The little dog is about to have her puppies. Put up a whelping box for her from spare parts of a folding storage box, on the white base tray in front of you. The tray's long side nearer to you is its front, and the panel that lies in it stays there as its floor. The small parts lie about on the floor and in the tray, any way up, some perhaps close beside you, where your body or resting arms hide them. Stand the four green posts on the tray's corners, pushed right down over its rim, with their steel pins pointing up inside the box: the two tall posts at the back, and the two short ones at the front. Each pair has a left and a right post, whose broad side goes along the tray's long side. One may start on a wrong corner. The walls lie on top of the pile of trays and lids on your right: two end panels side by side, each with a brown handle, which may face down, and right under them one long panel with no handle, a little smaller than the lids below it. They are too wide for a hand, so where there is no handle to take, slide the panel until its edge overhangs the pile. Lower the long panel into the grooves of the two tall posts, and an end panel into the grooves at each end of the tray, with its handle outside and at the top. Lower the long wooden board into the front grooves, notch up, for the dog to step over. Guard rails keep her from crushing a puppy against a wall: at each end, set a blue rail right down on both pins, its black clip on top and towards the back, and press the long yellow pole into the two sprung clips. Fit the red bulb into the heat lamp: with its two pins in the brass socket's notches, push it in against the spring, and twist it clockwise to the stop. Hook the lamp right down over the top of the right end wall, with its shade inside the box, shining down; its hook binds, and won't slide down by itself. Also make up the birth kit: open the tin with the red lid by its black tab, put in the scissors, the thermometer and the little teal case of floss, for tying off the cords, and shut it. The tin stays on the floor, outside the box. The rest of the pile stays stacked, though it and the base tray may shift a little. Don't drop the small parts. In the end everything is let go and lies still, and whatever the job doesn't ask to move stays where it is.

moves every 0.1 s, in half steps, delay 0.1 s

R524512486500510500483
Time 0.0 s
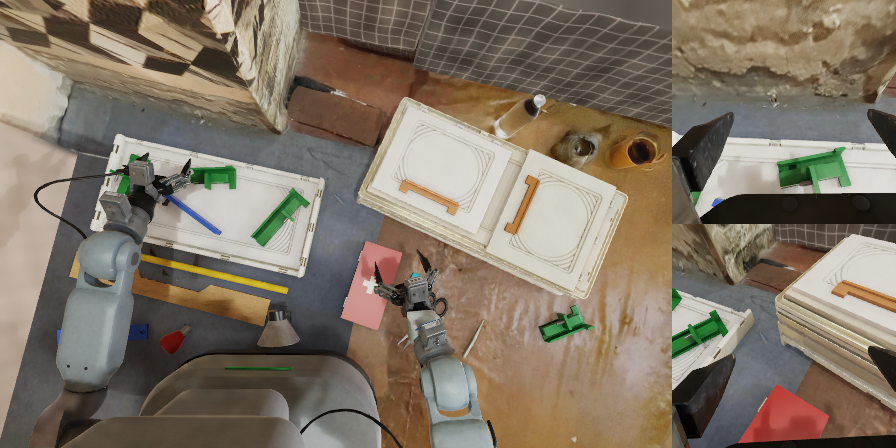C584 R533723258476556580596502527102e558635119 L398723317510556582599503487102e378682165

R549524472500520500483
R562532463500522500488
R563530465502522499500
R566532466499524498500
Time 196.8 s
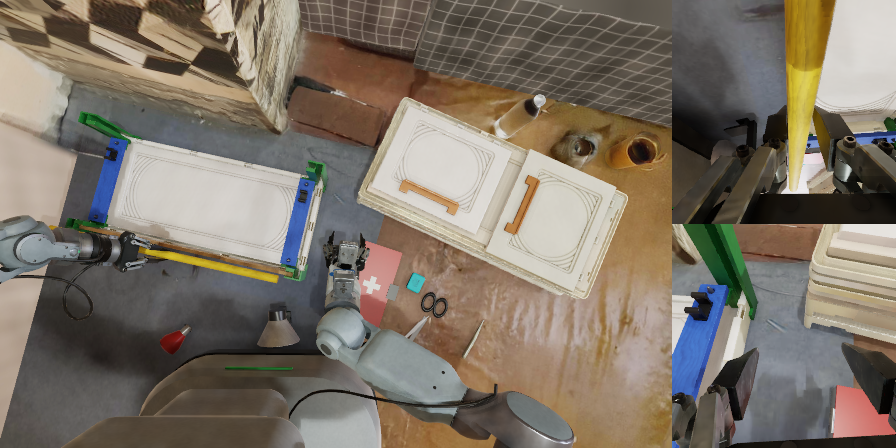C584 R505744271505571570600500493068e575652181 L393737256549587495520494598020e322600215

L522458555508502497490
L521474560509500496490
L521490570511500495490
L523496574512502497490
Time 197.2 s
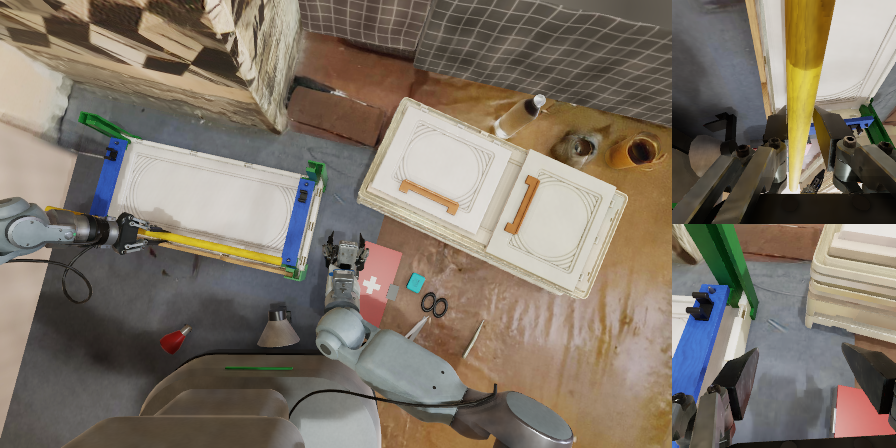C584 R505744271505571570600501493068e575653181 L397730268551586501520487597020e324597219

L513498544506500498490
L516496545506500498490
L520498559508500497490e527498540
L526496574511502495490e531500547
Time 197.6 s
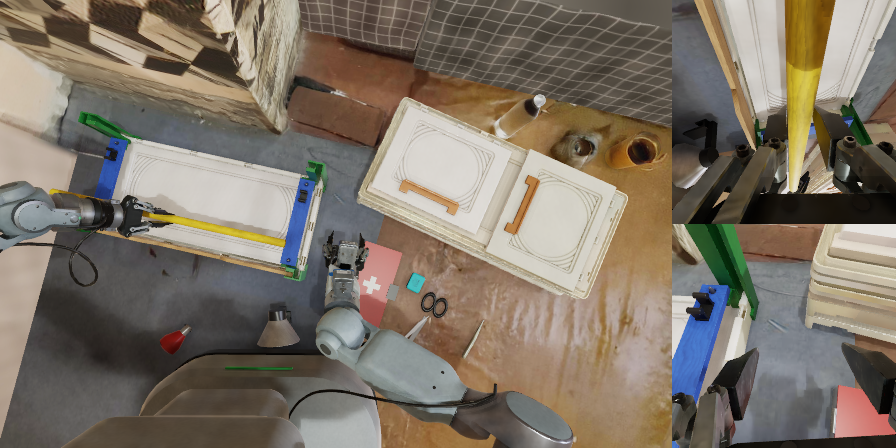C584 R505744271505571570600501493068e575653181 L399731279551586505520482596020e327598224

L511498545506502498490
L510506544506500498490
L519512557509500496490
L523514567511500498490
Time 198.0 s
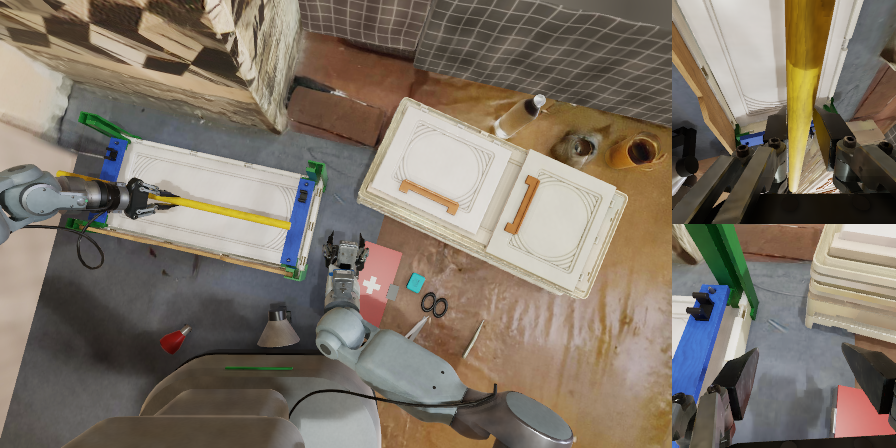C584 R505744271505571570600501493068e575653181 L402731290553584510521476595020e332599232

L517530558508500497490
L517544551508500497490
L510548544506500498490
L509530528
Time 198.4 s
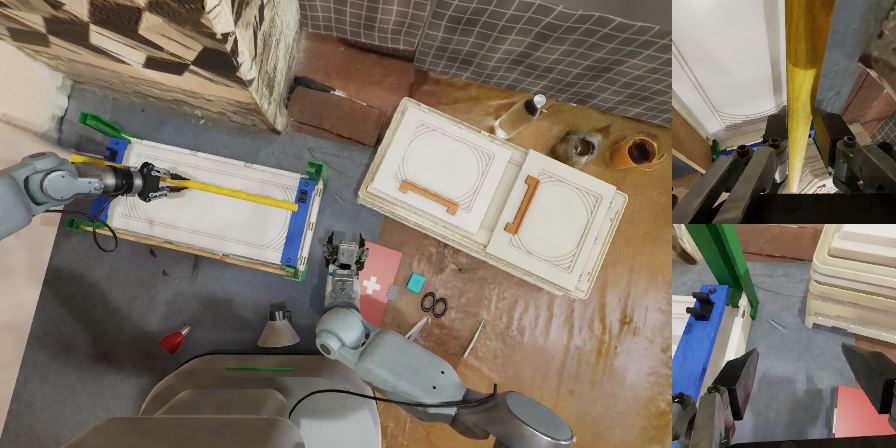C584 R505744271505571570600501493068e575653181 L405738302554583515520470593020e339605239

L508524526503500498490
L511524524
L512526521503500498490
L509520518
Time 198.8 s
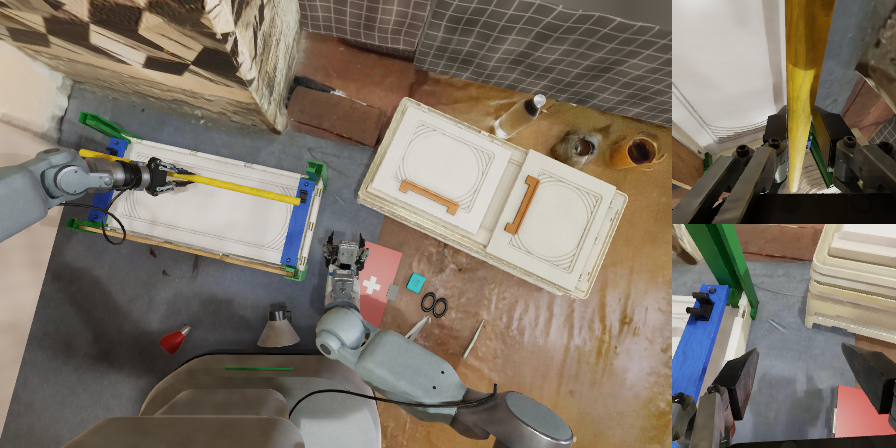C584 R505744271505571570600501493068e575653181 L406744307554582516520468593020e343611242

L508516512
L509510511502500499490
L511508512
L511508509
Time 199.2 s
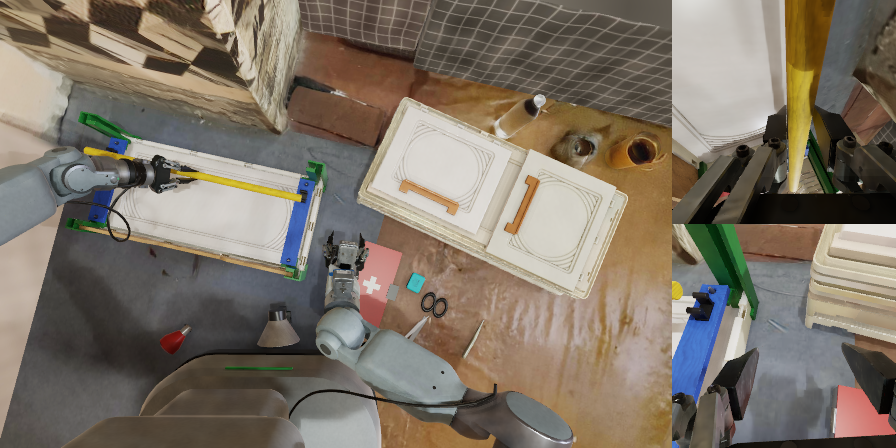C584 R505744271505571570600501493068e575653181 L406748309554582518520467592020e346614244

L511510509503500498490
L511510509
L509504503
L509498503
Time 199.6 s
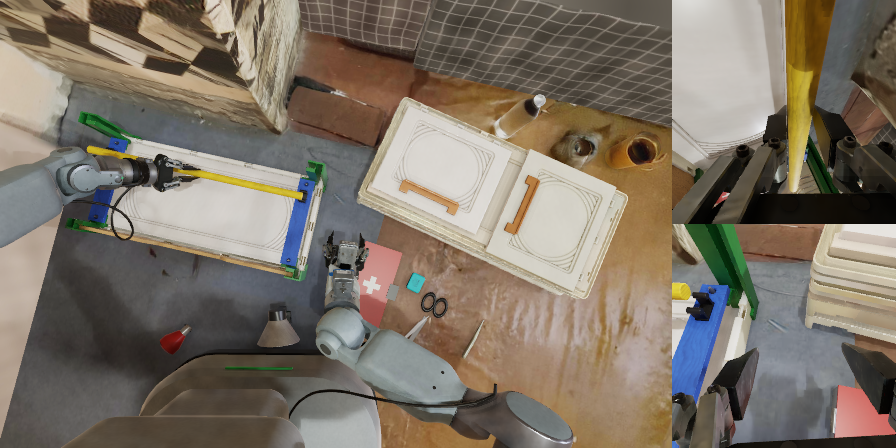C584 R505744271505571570600501493068e575653181 L406751311554582519520466592020e347616244

L508496502
L508496502
L510496501
L510496501
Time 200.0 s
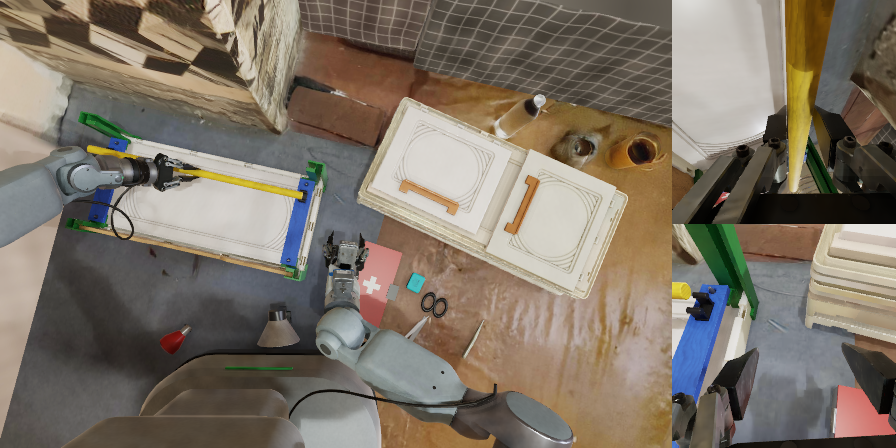C584 R505744271505571570600501493068e575653181 L406750311554582519520466592020e347616245

L507498500
L504498499
hold
hold
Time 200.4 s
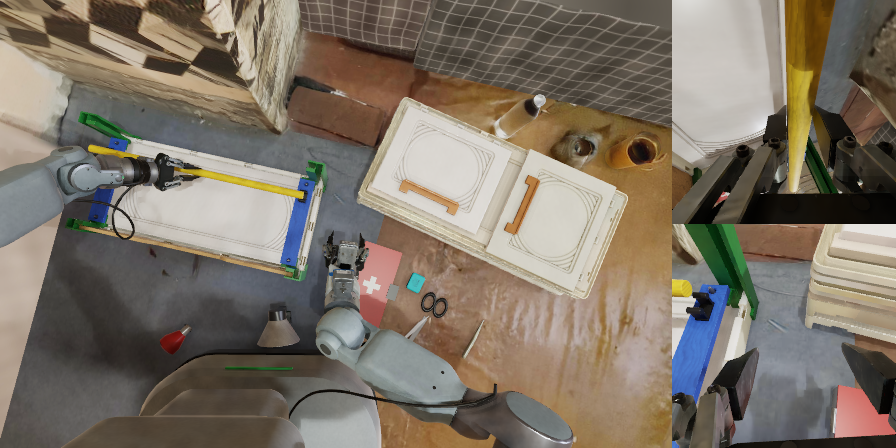C584 R505744271505571570600501493068e575653181 L407750311554582519520466592020e348617245

hold
L512512499
L522524500
L516530499
L501530502
L493518504
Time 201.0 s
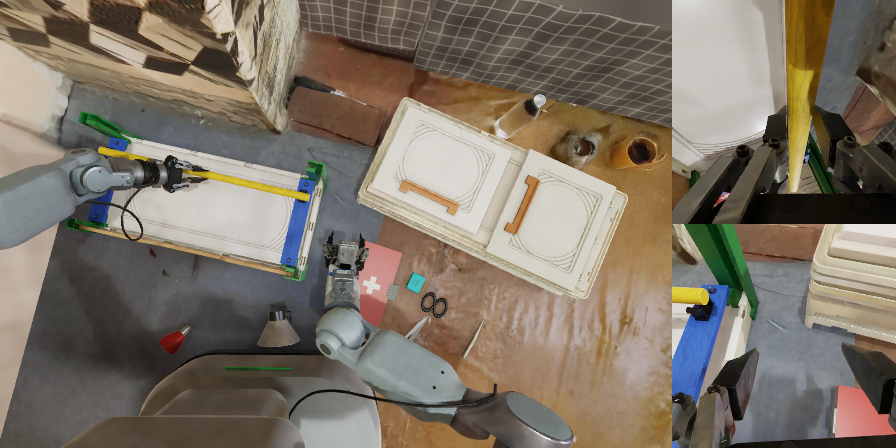C584 R505744271505571570600501493068e575653181 L411754310555581518520466592020e350620246

L495516503
L495518503
L497520502
L496514501
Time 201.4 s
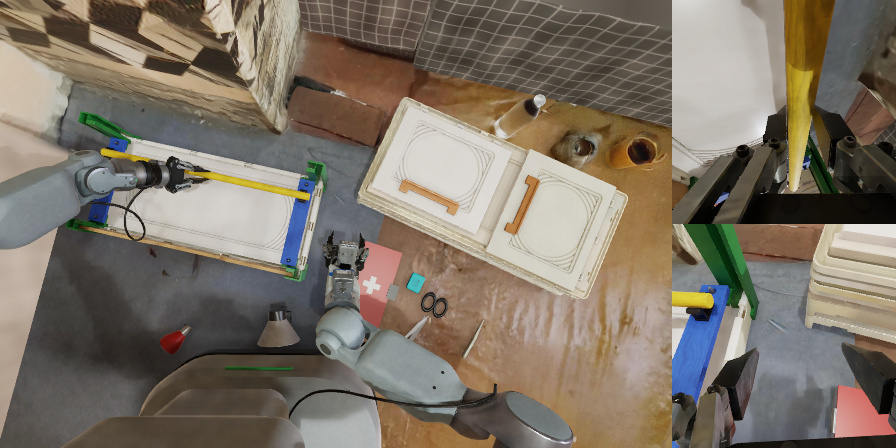C584 R505744271505571570600501493068e575653181 L411757311555581519520465592020e352623246

L494514499
L494518499
L494520499
L493518500
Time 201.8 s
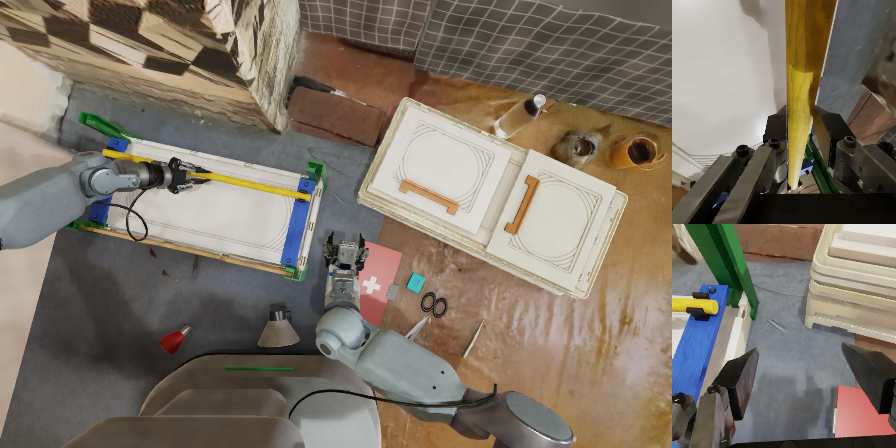C584 R505744271505571570600501493068e575653181 L411760311555581519520465592020e353625246

L493512500
L494508502
L493508500
L493508500
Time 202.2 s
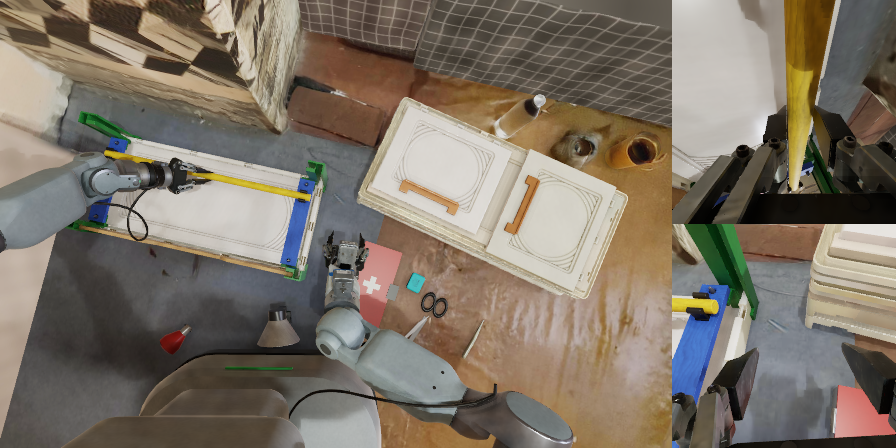C584 R505744271505571570600501493068e575653181 L411761311556581519520465592020e354626246

L493508500
L493508500
L493508500
L493508500
L493508500
L493508500
L493508500
L493508500
L493508500
L493508500501498502526
L493508500501498502526
L494506499499500503521
L496502501499500503506
hold
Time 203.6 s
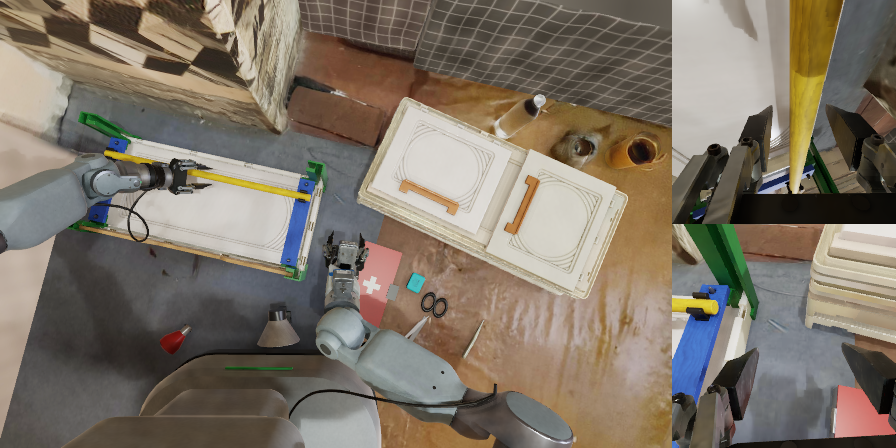C584 R505744271505571570600501493068e575653181 L410762311555581519519465592044e354626246

hold
hold
L483476492
L466452489
L459438489
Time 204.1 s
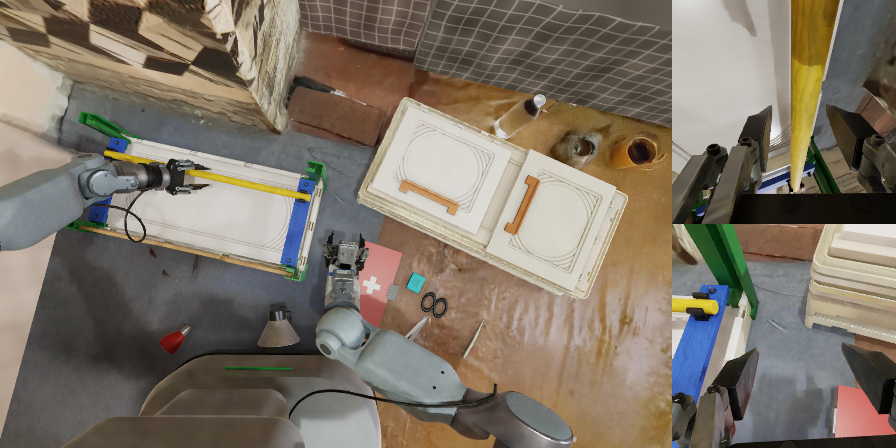C584 R505744271505571570600501493068e575653181 L408759310554582519520465592044e352623246

L466438485
L485464488
L499490496
L507500496
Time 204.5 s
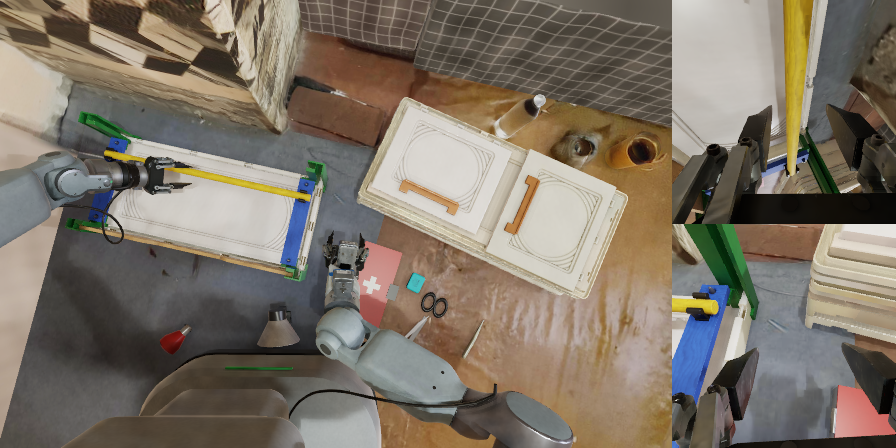C584 R505744271505571570600501493068e575653181 L401749309554582520519465592044e344615242

hold
hold
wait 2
R521490510492488496478
R541482518483474489478
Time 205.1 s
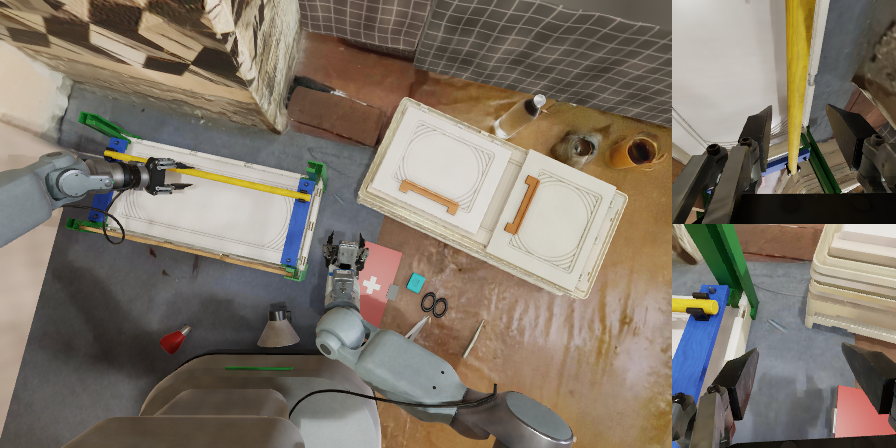C584 R505745271503572569600500495065e576651182 L402749308554582519519465592044e344615242

R559468535484470487485
R554468534483470489500
R554470531483470489500
R556470533485470488500
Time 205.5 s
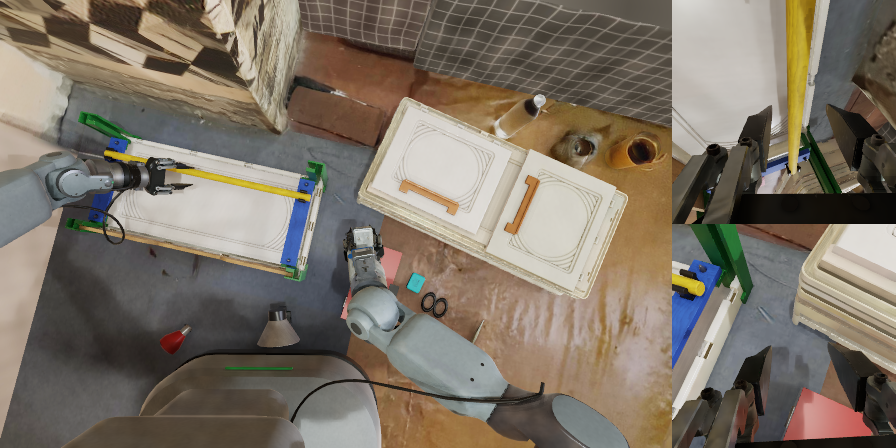C584 R515741275495582558598493518047e584637186 L402749308554582519520465592044e344615242

R557470532484470487500
R563474533484472487500
R562472535484472487500
R564474534484472487500
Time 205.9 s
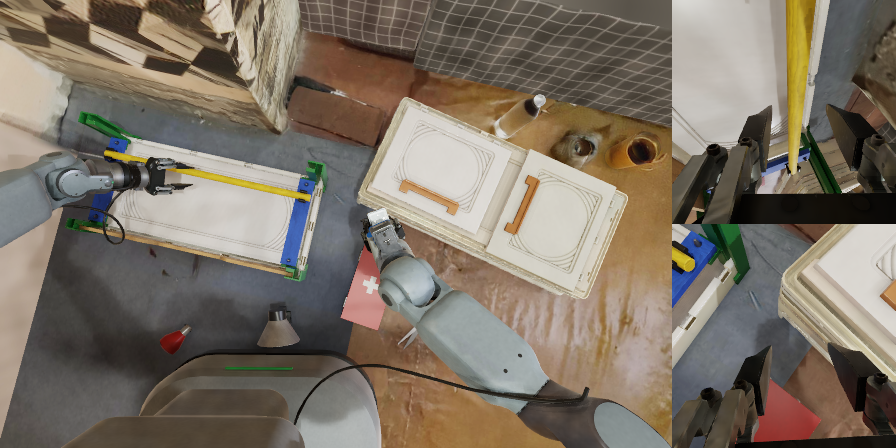C584 R524736279490589544590490541047e589625190 L402749308554582519520465592044e344615242

R564474534484472487500
R566476530481472486500
R569476531483472485500
R575474529480468484500e493406579
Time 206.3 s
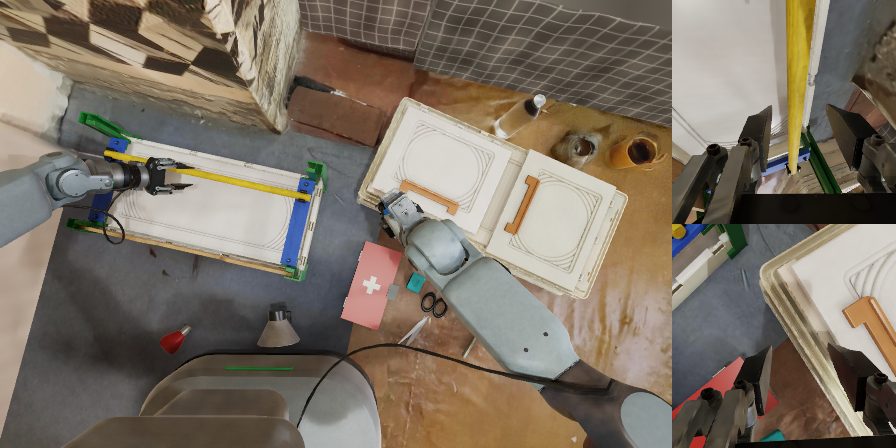C584 R533731284488595530579490561047e590615199 L402749308554582519520465592044e344615242

R583472534479468483500e487418574
R579470536482468483500e482442563
R568474534486474486500
R553482525488480489500
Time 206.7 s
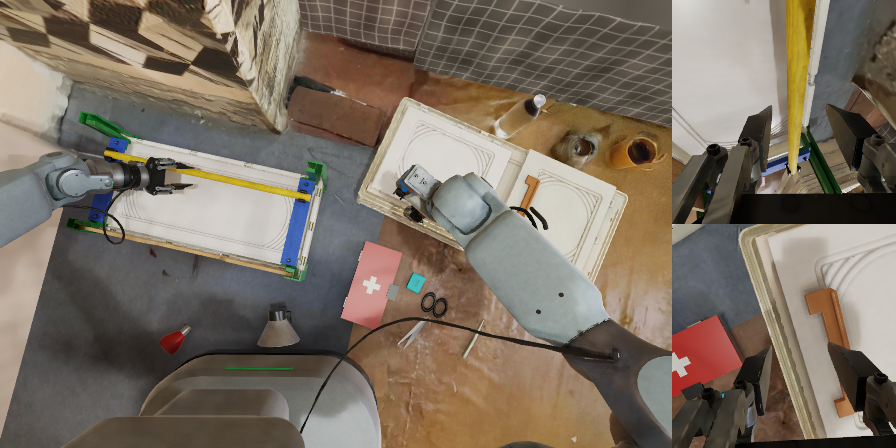C584 R546726289492599514560494579047e587601212 L402749308554582519520465592044e344615242

R541486521490484492500
R525492512494492494500
R523494509495494496500e488478525
R521494506493490497500e486474526
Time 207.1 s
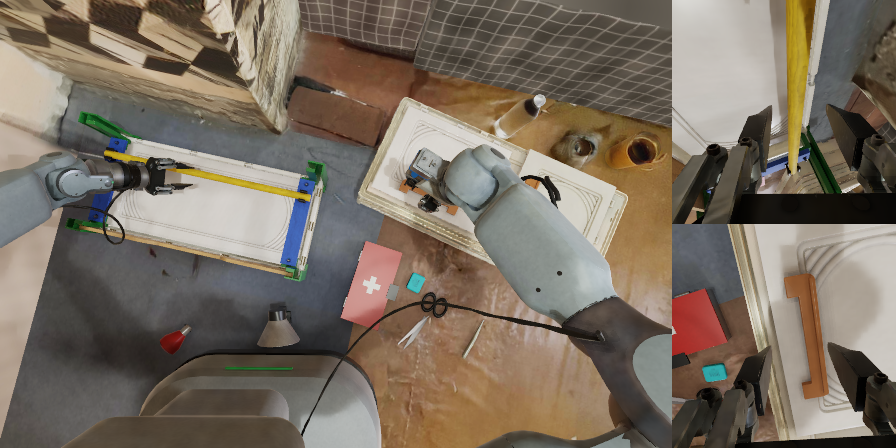C584 R552724292496600506551497586047e585598218 L402749308554582519520465592044e344615242

R527492511495492496500
R523494509497494495500
R520494508497494495500
R516494509495492496500
